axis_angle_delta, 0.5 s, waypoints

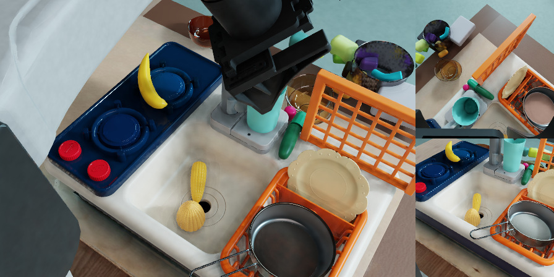R 329 4 175, 38 -38 -84, -72 -69 -1, 58. Camera 17 -154 552, 48 34 -81, 58 -81 0

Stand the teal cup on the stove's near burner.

position: 3.2 1.0 -1.1; rotation: 0.24 0.38 -0.89 12.6; gripper: 5.9
